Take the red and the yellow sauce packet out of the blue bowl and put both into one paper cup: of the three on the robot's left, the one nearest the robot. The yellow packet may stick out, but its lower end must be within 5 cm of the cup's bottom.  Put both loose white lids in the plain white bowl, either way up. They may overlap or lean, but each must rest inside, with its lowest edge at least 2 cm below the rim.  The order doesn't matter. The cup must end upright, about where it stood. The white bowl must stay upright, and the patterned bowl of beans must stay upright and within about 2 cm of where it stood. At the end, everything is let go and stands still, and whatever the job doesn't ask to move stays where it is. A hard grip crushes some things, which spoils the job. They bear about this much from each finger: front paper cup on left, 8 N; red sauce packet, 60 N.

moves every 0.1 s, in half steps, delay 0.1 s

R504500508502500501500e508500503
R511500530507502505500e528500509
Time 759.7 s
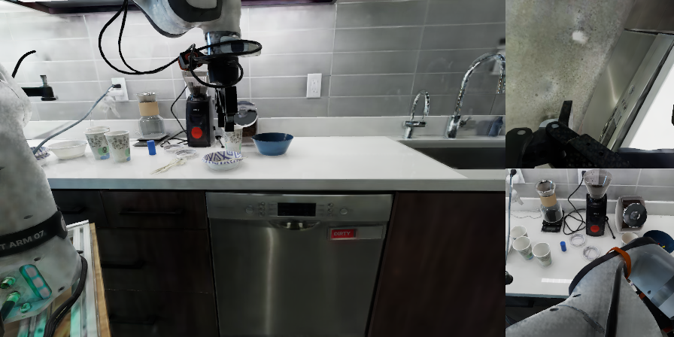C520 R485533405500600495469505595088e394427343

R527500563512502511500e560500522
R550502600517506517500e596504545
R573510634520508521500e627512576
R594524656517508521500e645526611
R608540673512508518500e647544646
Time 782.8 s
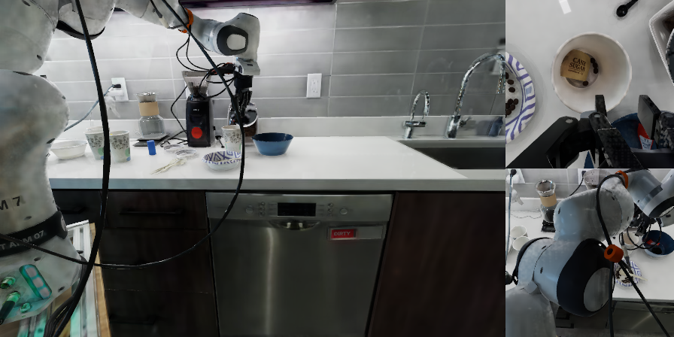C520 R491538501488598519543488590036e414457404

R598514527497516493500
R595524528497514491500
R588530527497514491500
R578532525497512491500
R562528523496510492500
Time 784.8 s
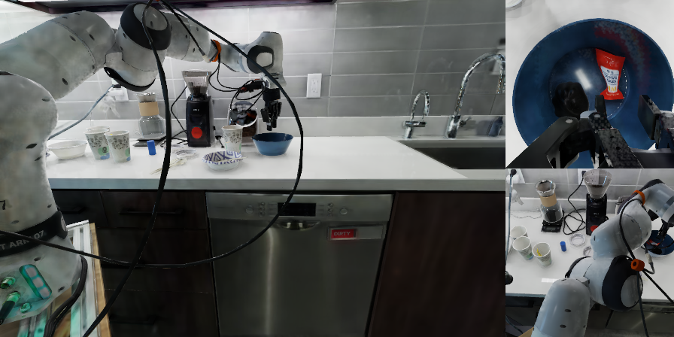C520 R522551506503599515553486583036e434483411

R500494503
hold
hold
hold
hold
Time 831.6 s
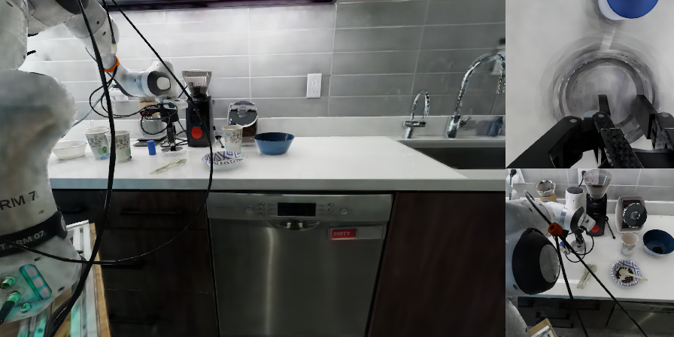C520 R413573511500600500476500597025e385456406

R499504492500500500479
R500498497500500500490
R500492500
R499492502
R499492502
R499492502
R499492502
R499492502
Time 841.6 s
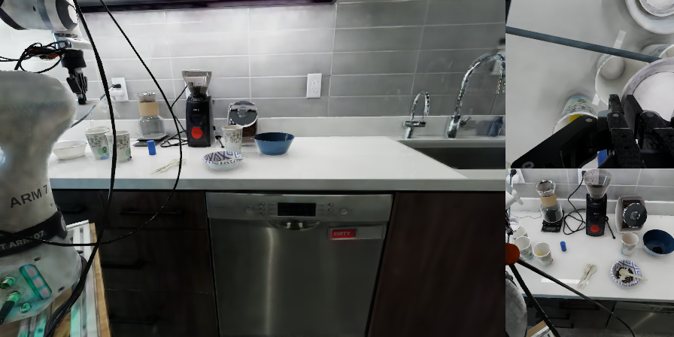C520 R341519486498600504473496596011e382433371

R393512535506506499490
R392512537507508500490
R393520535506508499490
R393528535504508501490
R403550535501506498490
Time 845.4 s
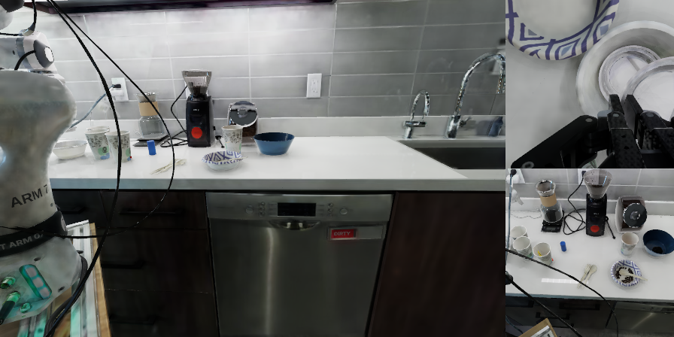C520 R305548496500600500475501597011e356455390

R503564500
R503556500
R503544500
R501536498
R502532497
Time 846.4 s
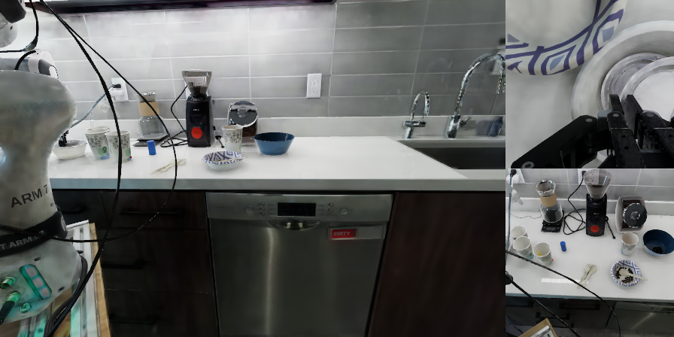C520 R305562496501600499477501597011e354459393

R504520498
R504514498
R502510497502496501514
R502506497502496501509
R503506495500496503509
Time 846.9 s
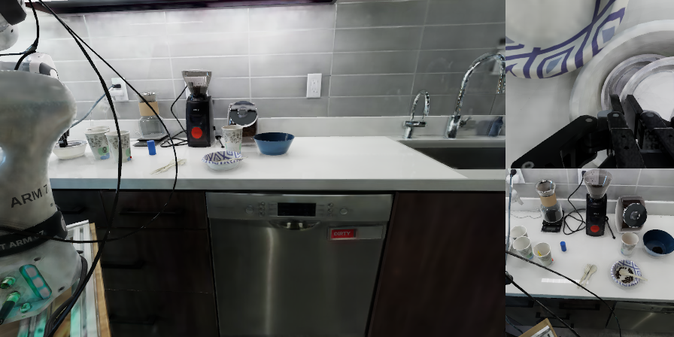C520 R305564497501600500477501597015e353460393

R503502495
R503500495
R502496497
R501494496
R501492496
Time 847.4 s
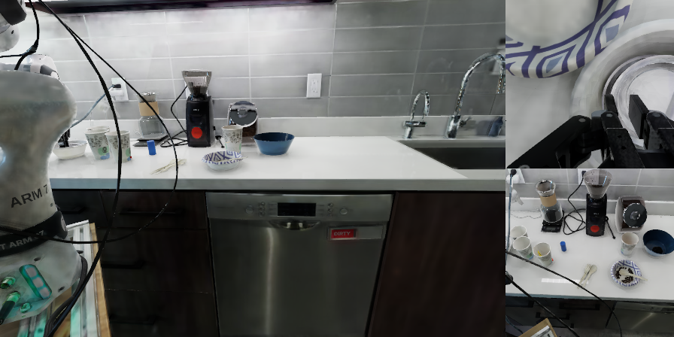C520 R305566497500600500475500597019e353460393

R501494496
R501494496
hold
hold
hold
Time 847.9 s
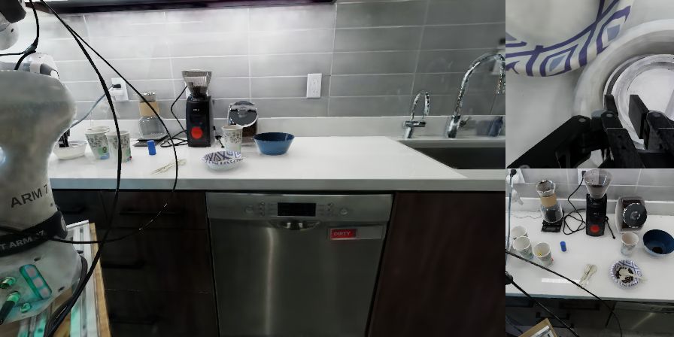C520 R305565496500600500475500597019e354459393

hold
R500482500
R500462503
R502440501
R503422500
R506414499498500496540
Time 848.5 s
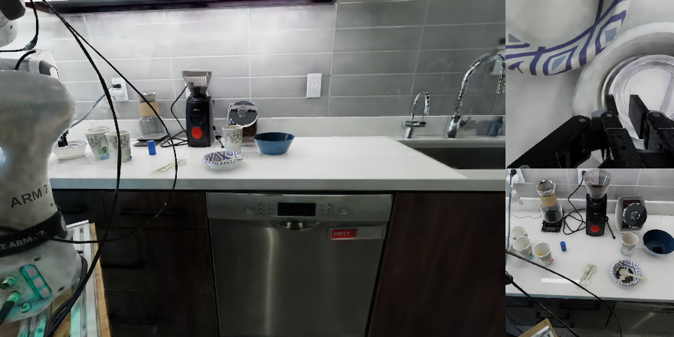C520 R305562496498600500475499597019e354458392

R506410502499500494540
R508412506500500493540
R510416507501500491540
R510432507501500491540
R509446509501502488537
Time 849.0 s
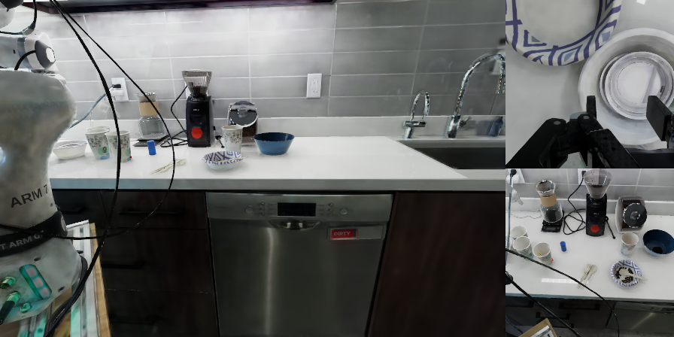C520 R304545495496600499475499597055e358453389

R509468509501502488528
R509484509501502488519
R509494509502504490509
R509498509502504490500
R509498509502504490500
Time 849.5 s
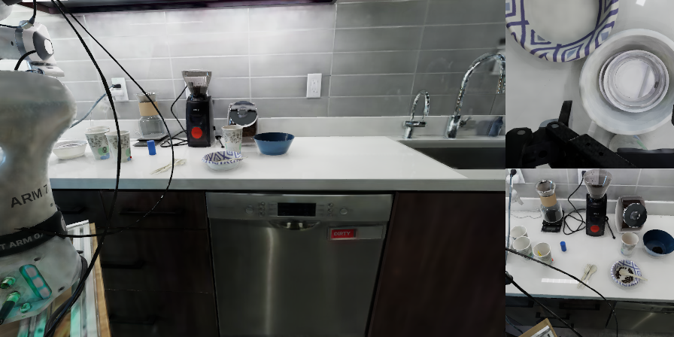C520 R304540495496600499474500597088e359451389

R509498509502504490500
R504498508501504491500
R501498508500504493500
R499502509
R499506509
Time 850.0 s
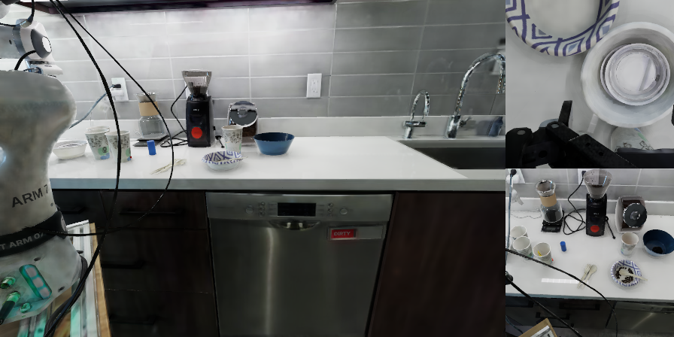C520 R305539495499600500475500597088e358452388

R499506509
R499504504
hold
hold
hold
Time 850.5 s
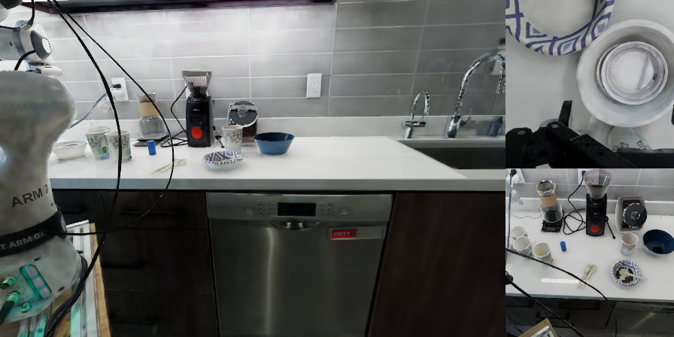C520 R305540496501600500476500597088e357453389

hold
hold
hold
hold
hold
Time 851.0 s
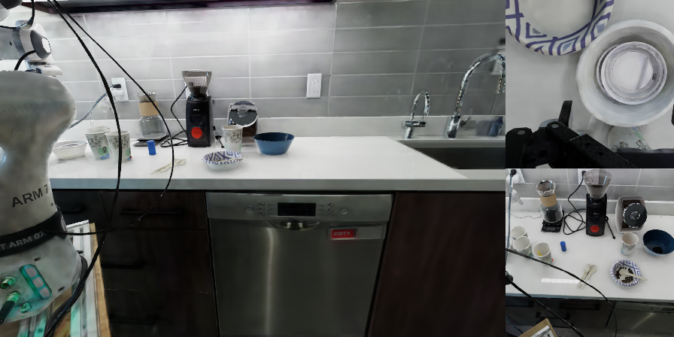C520 R305540496501600500476500597088e357453389

hold
hold
hold
hold
hold
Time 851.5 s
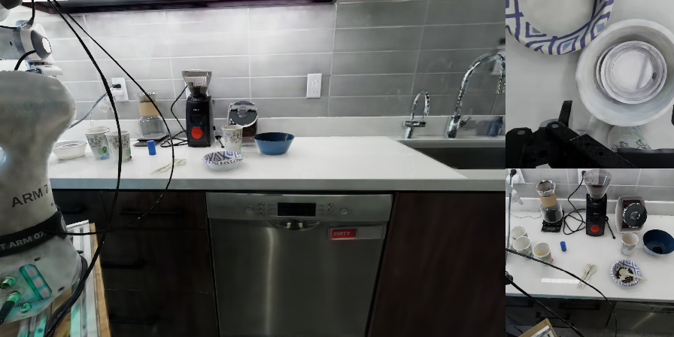C520 R305540497501600500476500597088e357453389

R498500496
R498500496
R498500496
R500500497
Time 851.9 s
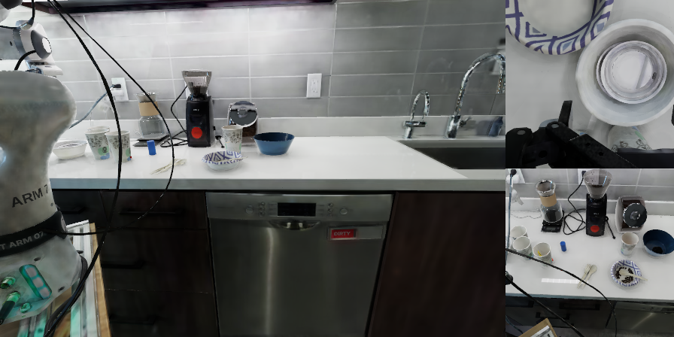C520 R305540497501600500476500597088e357453389

done
